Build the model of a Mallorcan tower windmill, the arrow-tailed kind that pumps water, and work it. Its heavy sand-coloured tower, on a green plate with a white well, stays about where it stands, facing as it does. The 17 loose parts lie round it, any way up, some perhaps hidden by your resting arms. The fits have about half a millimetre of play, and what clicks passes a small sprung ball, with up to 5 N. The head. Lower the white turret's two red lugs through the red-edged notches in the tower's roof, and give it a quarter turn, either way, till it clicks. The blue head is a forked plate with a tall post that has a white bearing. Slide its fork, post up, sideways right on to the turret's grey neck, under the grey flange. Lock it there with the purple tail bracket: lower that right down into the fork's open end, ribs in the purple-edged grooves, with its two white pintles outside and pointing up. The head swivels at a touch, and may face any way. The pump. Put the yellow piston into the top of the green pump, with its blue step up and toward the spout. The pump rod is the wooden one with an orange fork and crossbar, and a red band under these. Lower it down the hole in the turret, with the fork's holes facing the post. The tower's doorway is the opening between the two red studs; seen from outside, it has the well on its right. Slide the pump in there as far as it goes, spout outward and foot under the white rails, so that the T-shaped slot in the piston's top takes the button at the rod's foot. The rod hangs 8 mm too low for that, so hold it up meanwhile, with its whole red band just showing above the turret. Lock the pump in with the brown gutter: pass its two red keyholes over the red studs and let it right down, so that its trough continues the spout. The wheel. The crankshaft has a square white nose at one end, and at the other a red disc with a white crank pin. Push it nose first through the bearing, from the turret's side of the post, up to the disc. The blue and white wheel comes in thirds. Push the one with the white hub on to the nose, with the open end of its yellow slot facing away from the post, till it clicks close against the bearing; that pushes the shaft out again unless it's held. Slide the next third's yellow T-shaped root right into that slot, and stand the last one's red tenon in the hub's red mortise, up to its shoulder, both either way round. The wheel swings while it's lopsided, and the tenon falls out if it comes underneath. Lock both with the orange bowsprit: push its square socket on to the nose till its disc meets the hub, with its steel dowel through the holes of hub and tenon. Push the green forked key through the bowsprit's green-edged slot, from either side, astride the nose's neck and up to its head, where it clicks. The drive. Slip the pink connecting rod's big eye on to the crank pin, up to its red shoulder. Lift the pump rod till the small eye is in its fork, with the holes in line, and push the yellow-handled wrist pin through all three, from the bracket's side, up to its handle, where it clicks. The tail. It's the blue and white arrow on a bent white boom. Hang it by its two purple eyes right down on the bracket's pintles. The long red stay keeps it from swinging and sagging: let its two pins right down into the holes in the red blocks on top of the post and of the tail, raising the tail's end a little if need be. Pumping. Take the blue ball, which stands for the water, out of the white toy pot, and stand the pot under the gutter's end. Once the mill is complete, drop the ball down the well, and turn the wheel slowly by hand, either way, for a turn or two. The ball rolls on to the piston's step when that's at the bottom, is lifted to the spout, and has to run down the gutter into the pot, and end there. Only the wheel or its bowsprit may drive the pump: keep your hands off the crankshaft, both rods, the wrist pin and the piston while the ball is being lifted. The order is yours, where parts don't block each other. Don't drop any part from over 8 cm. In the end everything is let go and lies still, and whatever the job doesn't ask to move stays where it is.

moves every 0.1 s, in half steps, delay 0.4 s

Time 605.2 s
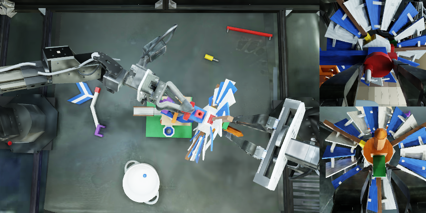C584 R529602252432567531458499409017 L514608259592505460505400499042

R503514492
R503512492
R503512492
R502512493
R503512492
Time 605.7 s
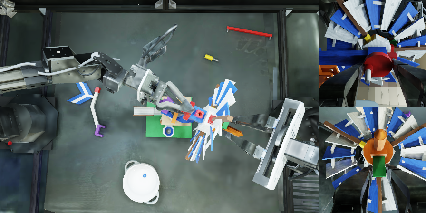C584 R529602252432567531457499410017 L514608259592505460505400499042

R503512492
R502512493
R503512492
R503510495
R502512493
R502506496499498498490
R500502500500500500490
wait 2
R499502498500500500516
R499502498500500500516
R500500497500500500513
R499494498
R498494501
R498494501
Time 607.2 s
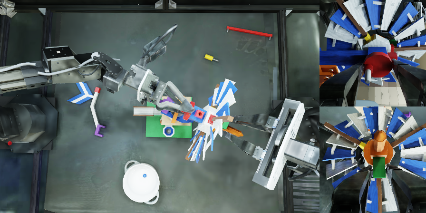C584 R529603252433567531457499410025 L514608259592505460505400500042

R498494501
R507486499
R516480494
R518476493
R518474490
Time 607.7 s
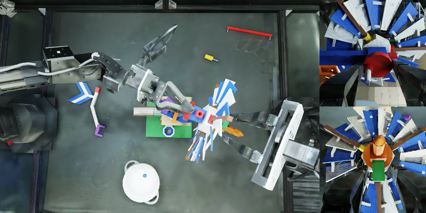C584 R529604252433568531457499410032 L514608259592505460505400500042

R519470491
R522468489
R523468490
R518474493
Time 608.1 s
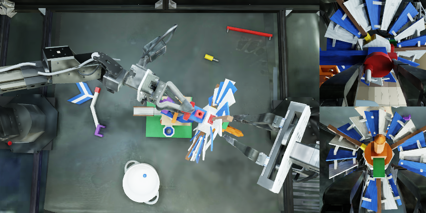C584 R532602251434568532457500410032 L514608259592505460505400500042

R507482496
R503488500
R500492500
R500492500
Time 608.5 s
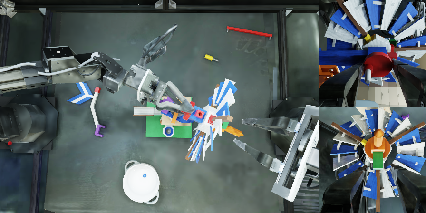C584 R535598249434568532457500410032 L514608259592505460505400500042

R500492500
R500494500
R500496500
hold
hold
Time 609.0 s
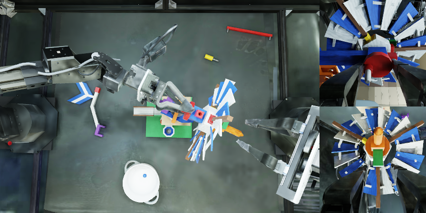C584 R536597249433568532457500410032 L514608259592505460505400500042

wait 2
L500500500498500501515
L499498498500500500515
L500500500500500500513
L500500516
L500500527500494500500
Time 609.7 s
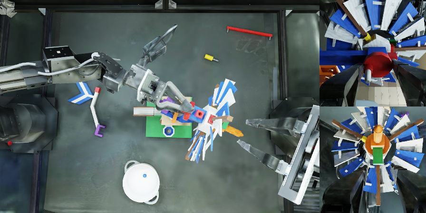C584 R536596249433567531457499410032 L514608259592505460505400500042

L501498523
L500500516
L486500515
L475498514
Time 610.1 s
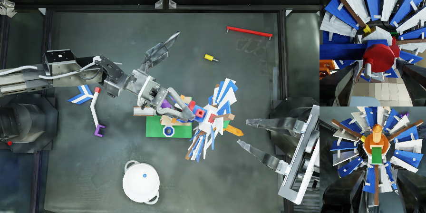C584 R536596249433567531457499410032 L514608256590505457505400499055

L476496513
L477492510
L476494505
L476492505
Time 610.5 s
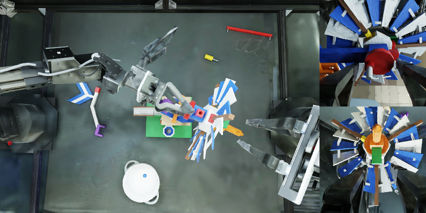C584 R536596249433567531457499410032 L513609258591505459505400499055

L477494507
L480494504
L480494504
L480494504
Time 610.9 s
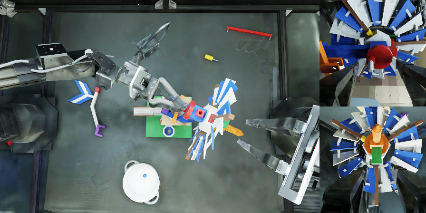C584 R536596249433567531457499410032 L509609261591505459505400499055

L483494502
L489496499
L493496498
L496496498
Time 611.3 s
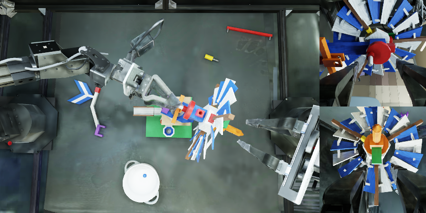C584 R536596249433567531457499410032 L506608262591505459505400499055

L496496498
L496496498
hold
hold
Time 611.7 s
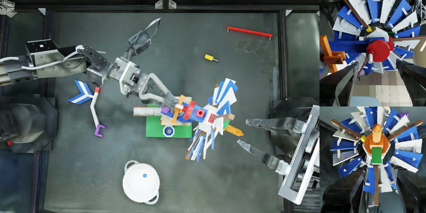C584 R536596249433567531457499410032 L505608262591505459505400499055

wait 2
L500500500500500500476
L498500501500500500476
L500500500500500500486
hold
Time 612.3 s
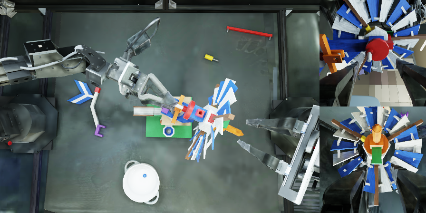C584 R536596249433567531457499410032 L505608262591505459505400499055

hold
hold
hold
hold
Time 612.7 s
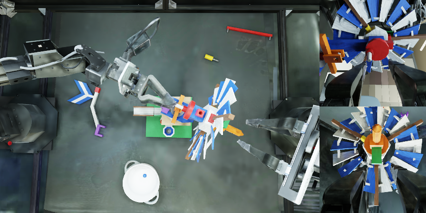C584 R536596249433567531457499410032 L505608262591505459505400499032

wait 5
L500500503
L501502507504496499500
L503504513509494498500
L507506526513488497500
L508508533519486497500
L507510542523482496500
L506512550529480496500
L505514554533478498500
